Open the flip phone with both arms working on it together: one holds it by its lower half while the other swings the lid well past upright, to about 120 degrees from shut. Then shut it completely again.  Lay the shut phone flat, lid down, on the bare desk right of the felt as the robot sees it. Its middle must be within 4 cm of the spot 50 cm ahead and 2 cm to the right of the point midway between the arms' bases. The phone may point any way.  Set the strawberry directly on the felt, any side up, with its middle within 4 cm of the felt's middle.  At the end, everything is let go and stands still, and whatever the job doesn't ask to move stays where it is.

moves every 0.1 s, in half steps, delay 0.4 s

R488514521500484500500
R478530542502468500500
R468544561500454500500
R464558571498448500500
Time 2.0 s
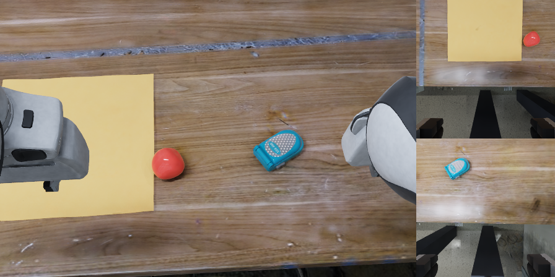C560 R564655329499600496600502507079e572566217 L440654322500600498600500505078e448567209

R463564577494444499500
R467566579494444499500
R471564578494444499500
R473562576496444498500
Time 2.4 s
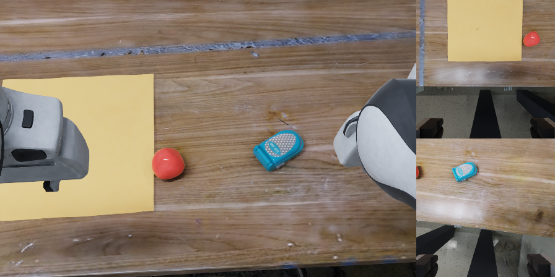C560 R561657333498600499598502521079e573565221 L440654322500600498600500505078e448567209

R476560572496444498500
R476560570498444498500
R476560566498444498500
R476560564498444498500
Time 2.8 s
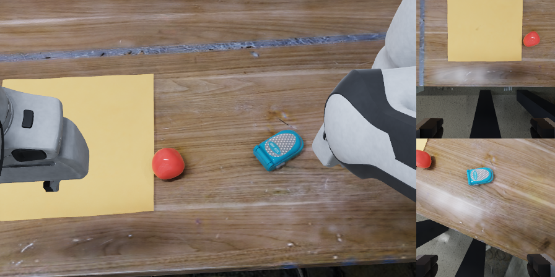C560 R556664341498600499590502543079e572561235 L440654322500600498600500505078e448567209

R478560562498444498500
R479562560498442498500
R479562558500444498500
R479562556500444498500
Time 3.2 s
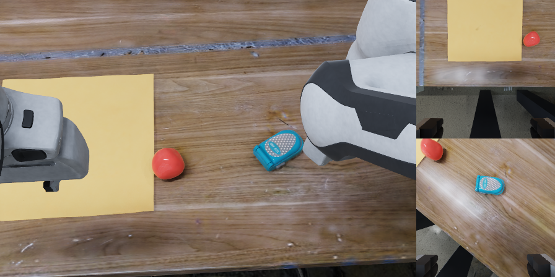C560 R551672351498600499572502569079e570560252 L440654322500600498600500505078e448567209

R479562554500444498500
R479562552498444500500
R481562551498444500500
R480562548500444500500
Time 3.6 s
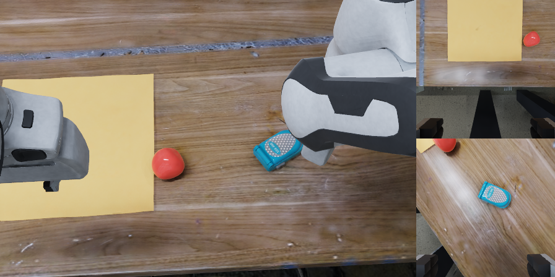C560 R548679358499600499553501585079e567561263 L440654322500600498600500505078e448567209

R478562546500446500500
R476564542500446502500
R477562538500446502500
R481562538500444502500
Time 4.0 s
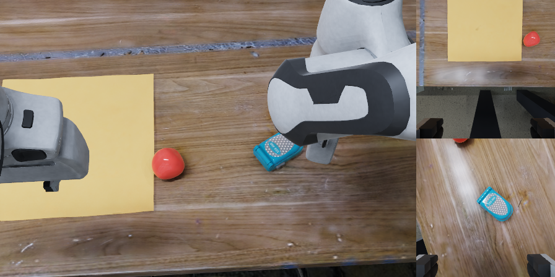C560 R545687365500600500524500597079e564564274 L440654322500600498600500505078e448567209

R483562537500446502500
R487562535500446502500
R492548527498462502500
R494546524498464502500
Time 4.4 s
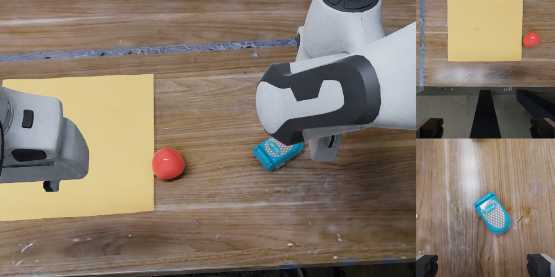C560 R542694370500600500496499600079e561568283 L440654322500600498600500505078e448567209

R496542522500466500500
R496540522500466500500
R496532518500474500500
R499530516500478500500
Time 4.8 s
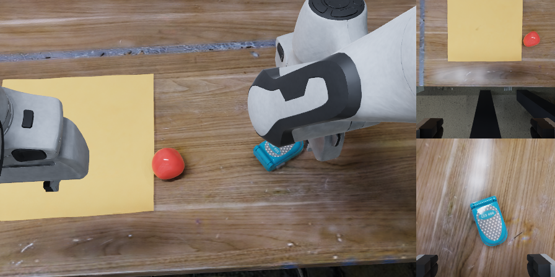C560 R540701373499600500472499596079e560572290 L440654322500600498600500505078e448567209

R499528514500478500500
R501530514500476500500
R501532512500476500500
R501532514500476500500
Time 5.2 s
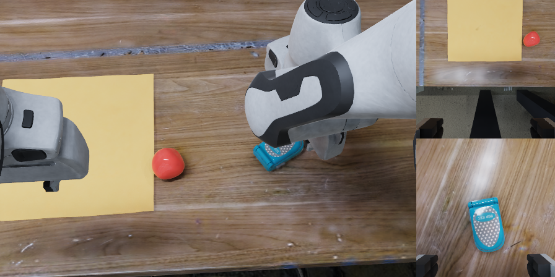C560 R539705375498600500459499591079e560574294 L440654322500600498600500505078e448567209

R501528512500480500500
R501522510500486500500
R501518508500492500500
R503514508
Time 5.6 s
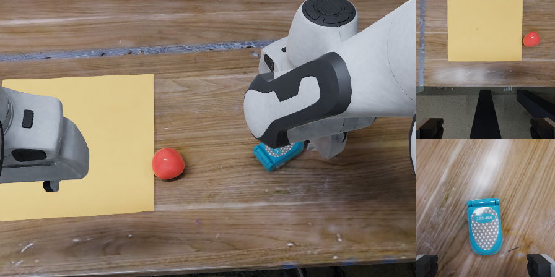C560 R538707376498600500450499587079e560576296 L440654322500600498600500505078e448567209

R503512506
R503512506
R503512506
R502510504
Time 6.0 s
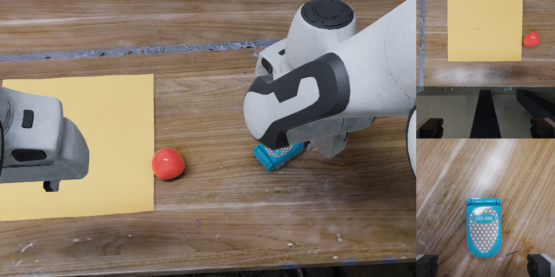C560 R538709377498600500446499584079e560577297 L440654322500600498600500505078e448567209

R500506502
hold
hold
hold
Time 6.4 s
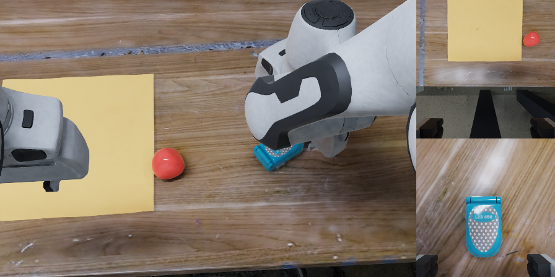C560 R538710377498600500444499583079e560577298 L440654322500600498600500505078e448567209

hold
hold
hold
hold
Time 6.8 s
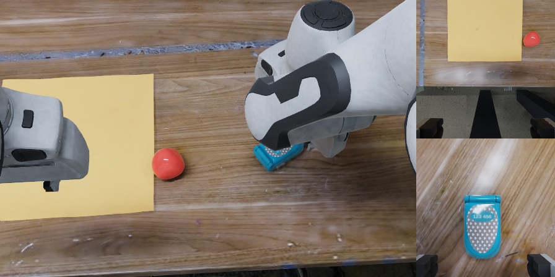C560 R538711378498600500444499583079e560578299 L440654322500600498600500505078e448567209

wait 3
R491514493498502498500
R483528488
R481536486
R479544484496504498500
R481546486
R485544489
R487538493
R490534497
R494532499
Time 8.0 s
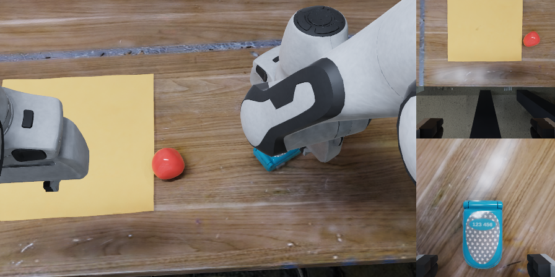C560 R536713376498600499444500583079e560579300 L440654322500600498600500505078e448567209

R496530502
R496526504
R496524504498504498494
R495522506498504498494
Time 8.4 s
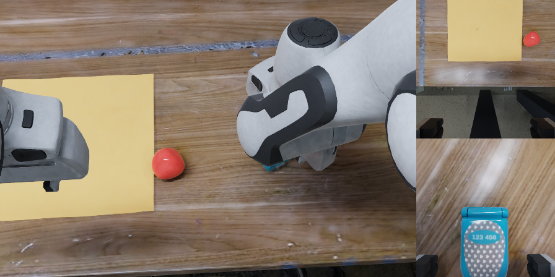C560 R535718375498600498444501583079e558581303 L440654322500600498600500505078e448567209

R495518506500504498491
R495516506
R495514506500504498495
R495514506500502498507
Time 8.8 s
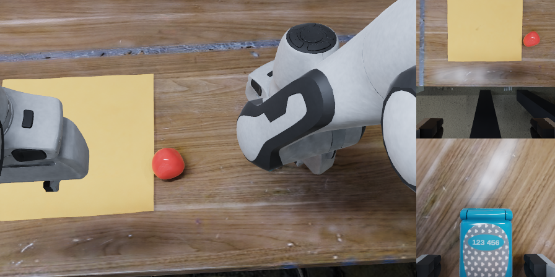C560 R535720374498600498444501583071e558583304 L440654322500600498600500505078e448567209

R495512506
R497512506
R500510504
R502506504
